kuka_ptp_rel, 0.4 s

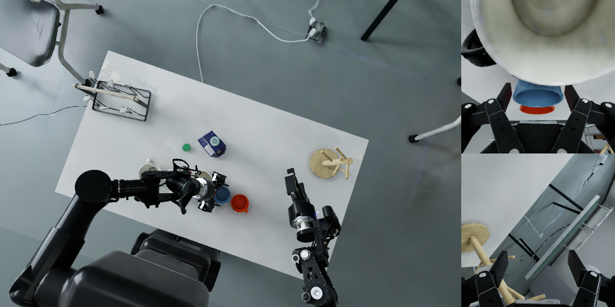R joints 101 -71 -34 107 -13 -5 -10, 450 -304 257, 74 24 -63, 37 63 68, 81. L joints -68 -6 -2 -60 -47 33 30, 308 -106 53, -4 -50 -87, 100 -8 0, 78. Camera 397 -110 1208, 6 2 -100, 32 -95 0

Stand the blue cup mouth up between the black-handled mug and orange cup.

R: GRIP(81.3)
L: PTP_REL {A1 -0.16, A2 0.23, A3 -0.20, A4 -0.50, A5 -0.21, A6 0.88, A7 -0.42}
L: GRIP(80.9)
